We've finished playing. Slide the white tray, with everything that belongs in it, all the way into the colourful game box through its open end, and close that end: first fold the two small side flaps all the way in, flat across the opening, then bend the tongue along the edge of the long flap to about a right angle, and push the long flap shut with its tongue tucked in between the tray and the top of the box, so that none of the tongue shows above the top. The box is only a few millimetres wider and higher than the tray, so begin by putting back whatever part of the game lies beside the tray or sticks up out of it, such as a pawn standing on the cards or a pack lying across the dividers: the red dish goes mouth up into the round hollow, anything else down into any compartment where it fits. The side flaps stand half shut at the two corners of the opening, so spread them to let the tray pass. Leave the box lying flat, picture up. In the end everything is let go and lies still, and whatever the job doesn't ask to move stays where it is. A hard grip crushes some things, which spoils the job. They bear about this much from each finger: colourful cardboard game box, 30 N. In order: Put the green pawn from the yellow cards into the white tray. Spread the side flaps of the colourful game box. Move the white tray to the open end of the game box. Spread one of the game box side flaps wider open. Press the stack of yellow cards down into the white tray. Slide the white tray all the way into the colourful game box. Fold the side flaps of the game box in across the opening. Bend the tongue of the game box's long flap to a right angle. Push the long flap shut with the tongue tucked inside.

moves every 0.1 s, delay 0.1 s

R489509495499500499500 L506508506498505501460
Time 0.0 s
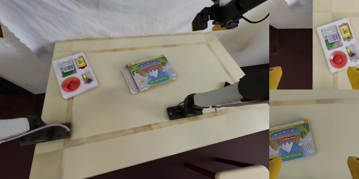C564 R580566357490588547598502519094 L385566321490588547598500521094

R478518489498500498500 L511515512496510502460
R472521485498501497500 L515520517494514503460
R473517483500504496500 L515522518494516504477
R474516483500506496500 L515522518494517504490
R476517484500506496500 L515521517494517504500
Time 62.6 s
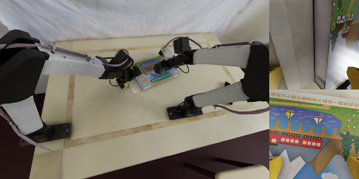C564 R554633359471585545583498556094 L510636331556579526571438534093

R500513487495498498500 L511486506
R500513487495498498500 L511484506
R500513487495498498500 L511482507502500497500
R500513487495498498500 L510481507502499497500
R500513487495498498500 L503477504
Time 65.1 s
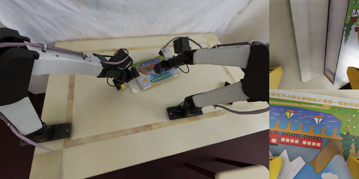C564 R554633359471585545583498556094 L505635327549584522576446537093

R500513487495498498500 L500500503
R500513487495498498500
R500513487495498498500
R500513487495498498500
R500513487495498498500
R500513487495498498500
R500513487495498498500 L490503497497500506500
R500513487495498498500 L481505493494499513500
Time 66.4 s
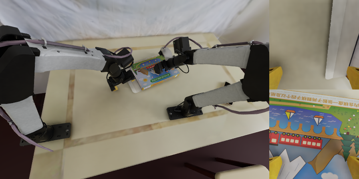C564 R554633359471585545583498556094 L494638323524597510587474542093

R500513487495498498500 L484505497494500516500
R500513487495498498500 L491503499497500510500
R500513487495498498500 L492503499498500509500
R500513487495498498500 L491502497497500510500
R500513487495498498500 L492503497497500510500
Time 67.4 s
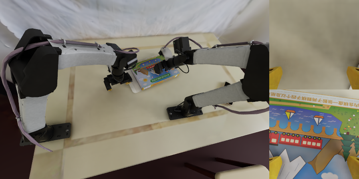C564 R554633359471585545583498556094 L487641321497600498590503544093

R500513487495498498500 L503503499
R500513487495498498500 L502502498
R500513487495498498500 L502501498
R500513487495498498500 L502501497
R500513487495498498500 L501502497
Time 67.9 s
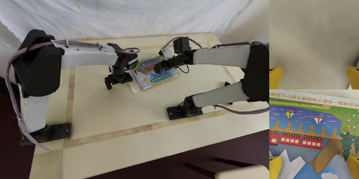C564 R554633359471585545583498556094 L488641322497600498590503544093

R500513487495498498500 L501502497
R500513487495498498500 L501502497
R500513487495498498500 L501501497
R500513487495498498500 L500501498
R500513487495498498500
R500513487495498498500
R500513487495498498500
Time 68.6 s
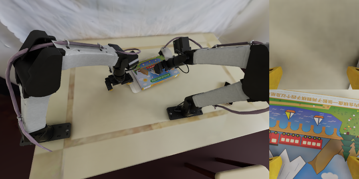C564 R554633359471585545583498556094 L488641321497600498590504543093

R500513487495498498500
R500513487495498498500 L505496502503500493500
R500513487495498498500 L511492505506500486500
R500513487495498498500 L512487503508500482500
R500513487495498498500 L514478503508501478500
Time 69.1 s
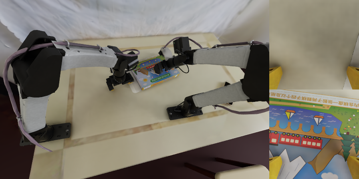C564 R554633359471585545583498556094 L491643324504600504590494544093

R500513487495498498500 L514479502507501478500
R500513487495498498500 L513480501507501478500
R500513487495498498500 L514481502507501477500
R500513487495498498500 L512482502506501478500
R500513487495498498500 L505485499503501485500
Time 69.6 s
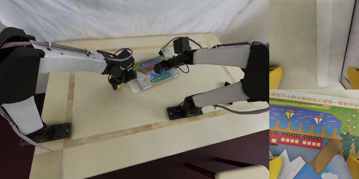C564 R554633359471585545583498556094 L499639327534592520583461539093

R500513487495498498500 L504489498500501490500
R500513487495498498500 L506491499500501493500
R500513487495498498500 L507491501500500493500
R500513487495498498500 L506493501500501495500
R500513487495498498500 L507495501500501495500
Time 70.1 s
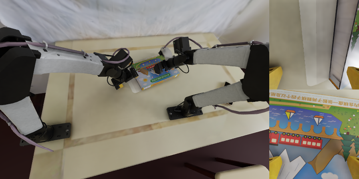C564 R554633359471585545583498556094 L502637329543587523579451538093

R500513487495498498500 L508496502500501495500
R500513487495498498500 L509497502500501495500
R500513487495498498500 L507499501499501496500
R500513487495498498500 L505499501499501497500
R500513487495498498500 L504498500499501497500
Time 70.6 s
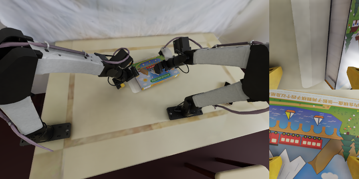C564 R554633359471585545583498556094 L504637330545586525577448538093

R500513487495498498500 L504496501499501497500
R500513487495498498500 L504496500499502497500
R500513487495498498500 L504496500499502497500
R500513487495498498500 L504496501
R500513487495498498500 L503497501
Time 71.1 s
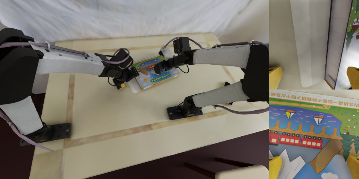C564 R554633359471585545583498556094 L505637329547585524577448538093

R500513487495498498500 L502497501
R500513487495498498500 L502498502
R500513487495498498500 L501498502
R500513487495498498500 L500498502
R500513487495498498500
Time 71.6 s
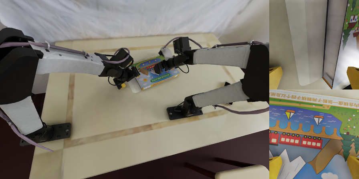C564 R554633359471585545583498556094 L506636329548585523576447537093

R500513487495498498500
R500513487495498498500 L503503503
R500513487495498498500 L506506504
R500513487495498498500 L508509504
R500513487495498498500 L508510503
R500513487495498498500 L509507503
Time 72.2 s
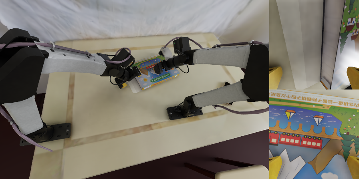C564 R554633359471585545583498556094 L508637331549584523576446537093

R500513487495498498500 L508507502
R500513487495498498500 L507507501
R500513487495498498500 L508506501
R500513487495498498500 L508501501
R500513487495498498500 L508496501
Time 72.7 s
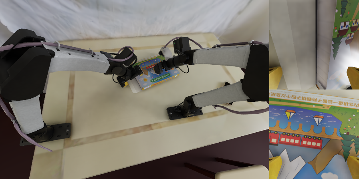C564 R554633359471585545583498556094 L510637333548585523576447537093

R500513487495498498500 L509491501
R500513487495498498500 L509487501
R500513487495498498500 L512483502
R500513487495498498500 L514481503502500498500
R500513487495498498500 L516480504503500498500
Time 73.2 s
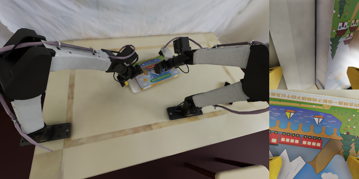C564 R554633359471585545583498556094 L510636333546586521577450538093

R500513487495498498500 L518480505503500497500
R500513487495498498500 L516482503503500498500
R500513487495498498500 L509491500
R500513487495498498500 L506496498
R500513487495498498500 L507496499
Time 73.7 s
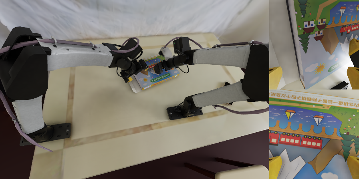C564 R554633359471585545583498556094 L516628336550584523576445536093

R500513487495498498500 L505498498
R500513487495498498500 L503500498
R500513487495498498500 L490500491501498498500
R500513487495498498500 L478498486503498494500
R500513487495498498500 L471493481504498490500
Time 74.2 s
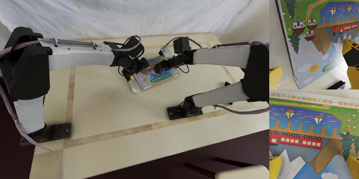C564 R554633359471585545583498556094 L517627336552582525574442534093

R500513487495498498500 L474480482506499485500
R500513487495498498500 L480471488507499481500
R500513487495498498500 L482473488506499481500
R500513487495498498500 L484479487505499481500
R500513487495498498500 L484482486505500481500
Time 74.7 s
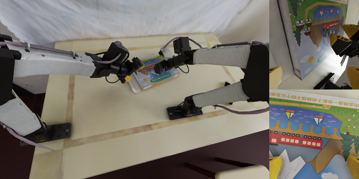C564 R554633359471585545583498556094 L511619334570562536557422524093

R500513487495498498500 L484483485504500481500
R500513487495498498500 L484482486504500481500
R500513487495498498500 L493491490501500488500
R500513487495498498500 L501501494497500495500
R500513487495498498500 L506506497497500498500
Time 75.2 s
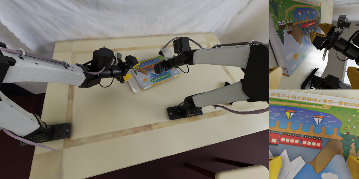C564 R554633359471585545583498556094 L509612333582538542536408514093

R500513487495498498500 L509509499497500499500
R500513487495498498500 L510509501497500500500
R500513487495498498500 L509503500
R500513487495498498500 L509500499
R500513487495498498500 L509501498
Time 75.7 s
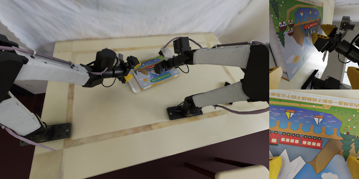C564 R554633359471585545583498556094 L511615334582539541535408516093

R500513487495498498500 L510503499
R500513487495498498500 L510503500
R500513487495498498500 L509502500
R500513487495498498500 L507501498
R500513487495498498500 L505500497
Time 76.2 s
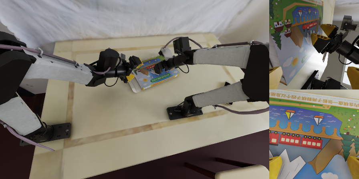C564 R554633359471585545583498556094 L514616335583539541535408516093

R500513487495498498500 L504499496
R500513487495498498500 L503499497
R500513487495498498500 L503499497
R500513487495498498500 L502499498
R500513487495498498500
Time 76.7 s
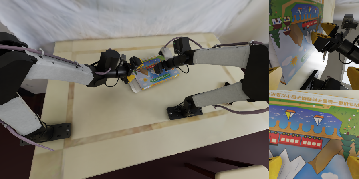C564 R554633359471585545583498556094 L514616334583539540535408517093

R500513487495498498500
R500513487495498498500
R500513487495498498500
R500513487495498498500
R500513487495498498500
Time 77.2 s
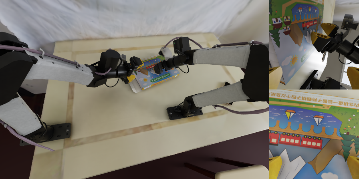C564 R554633359471585545583498556094 L515616334583539540535408517093

R500513487495498498500
R500513487495498498500 L493506496497500507500
R500513487495498498500 L485512492494500514500
R500513487495498498500 L480512489493501518500
R500513487495498498500 L480499491496502516500
R500513487495498498500 L484493494499502514500
R500513487495498498500 L484497496499502515500
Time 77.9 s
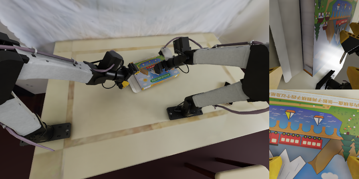C564 R554633359471585545583498556094 L508627329571563532554422531093

R500513487495498498500 L486505498498502516500
R501513487495498498500 L490507499498502514500
R500513487495498498500 L495507501499502511500
R500513487495498498500 L499512502499502510500
R500513487495498498500 L501516502499501509500
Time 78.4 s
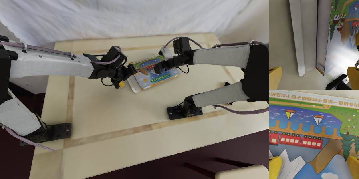C564 R554633359471585545583498556094 L503629328556578526569438536093

R500513487495498498500 L503514502499501507500
R500513487495498498500 L503511502499501505500
R500513487495498498500 L502510502499501505500
R500513487495498498500 L502511502499501505500
R500513487495498498500 L502511501499501505500
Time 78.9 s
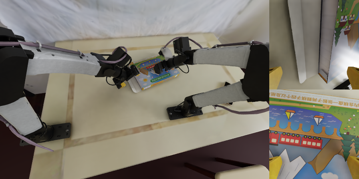C564 R554633359471585545583498556094 L506633329551582525573443537093

R500513487495498498500 L500509500499501504500
R500513487495498498500 L498507499499501504500
R500513487495498498500 L497506499499501503500
R500513487495498498500 L497505499
R501513487495498498500 L497506498
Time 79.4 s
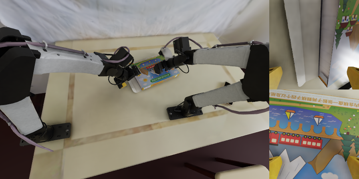C564 R554633359471585545583498556094 L507634330550583524574445538093

R500513487495498498500 L497506498
R500513487495498498500 L497505499
R500513487495498498500 L498503500
R500513487495498498500
R500513487495498498500
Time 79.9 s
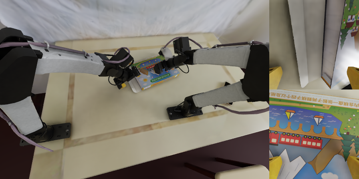C564 R554633359471585545583498556094 L506635329548585523576447537093

R500513487495498498500
R500513487495498498500
R500513487495498498500
R501513487495498498500 L503503502
R500513487495498498500 L506505504
R500513487495498498500 L508507505
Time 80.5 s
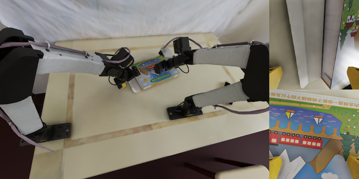C564 R554633359471585545583498556094 L507636330548585523576447537093

R500513487495498498500 L509507504
R501513487495498498500 L510503504
R500513487495498498500 L510503503
R500513487495498498500 L511503502
R500513487495498498500 L511503501
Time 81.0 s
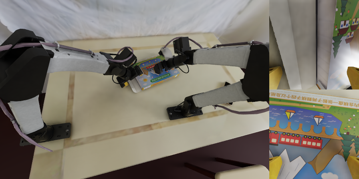C564 R554633359471585545583498556094 L510637333548584524576446536093

R500513487495498498500 L508499500
R500513487495498498500 L505495499
R500513487495498498500 L504491499
R500513487495498498500 L506487500
R500513487495498498500 L507486501
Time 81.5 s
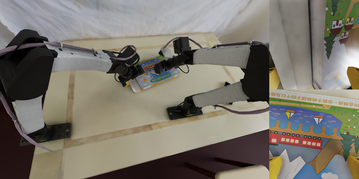C564 R554633359471585545583498556094 L512636333547585523577448537093

R500513487495498498500 L509486501
R500513487495498498500 L510487501
R500513487495498498500 L510489501
R500513487495498498500 L509491501
R500513487495498498500 L509492501
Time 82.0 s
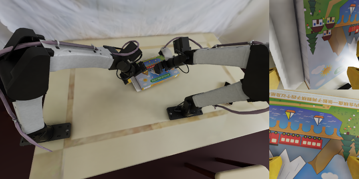C564 R554633359471585545583498556094 L515630335548585523577447536093

R500513487495498498500 L509492501
R500513487495498498500 L509491501
R500513487495498498500 L507494500
R500513487495498498500 L504497499
R500513487495498498500 L491497493501499496500
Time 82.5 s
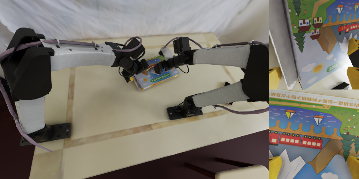C564 R554633359471585545583498556094 L517627336548585523577447535093

R500513487495498498500 L480494487502499492500
R500513487495498498500 L473489483504499488500
R500513487495498498500 L475475484506499482500
R500513487495498498500 L481467489507499478500
R500513487495498498500 L483470489506500478500
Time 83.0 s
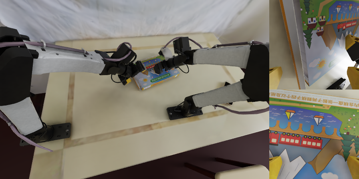C564 R554633359471585545583498556094 L513625333560574532568433529093

R500513487495498498500 L485475487505501479500
R500513487495498498500 L486479486504501479500
R500513487495498498500 L486478485504501479500
R500513487495498498500 L486477486504501478500
R500513487495498498500 L493487490501502485500
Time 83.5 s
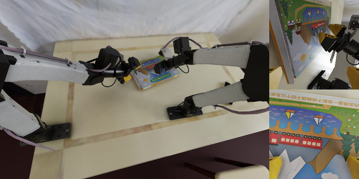C564 R554633359471585545583498556094 L510615333578546542543411517093

R500513487495498498500 L501498494497502493500
R500513487495498498500 L507503496496502497500
R500513487495498498500 L510506499496501498500
R500513487495498498500 L511504501497501497500
R500513487495498498500 L509497500499501497500
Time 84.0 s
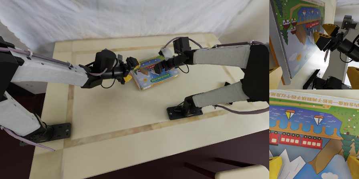C564 R554633359471585545583498556094 L510616333581541542537409516093

R500513487495498498500 L509496499499501497500
R500513487495498498500 L510496499499502497500
R500513487495498498500 L511499499499502497500
R500513487495498498500 L511500499499501498500
R501513487495498498500 L510499499499501498500
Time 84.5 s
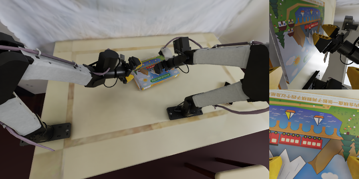C564 R554633359471585545583498556094 L512616334582540542537408516093

R500513487495498498500 L507496498499501497500
R500513487495498498500 L504496498499500497500
R500513487495498498500 L503497498
R500513487495498498500 L502497498
R500513487495498498500 L502498497
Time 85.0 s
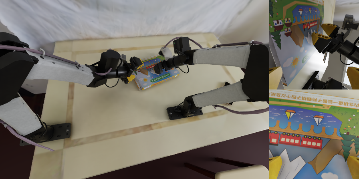C564 R554633359471585545583498556094 L514617335582539541536408516093

R500513487495498498500 L502498497
R500513487495498498500 L501499497
R500513487495498498500
R500513487495498498500
R500513487495498498500
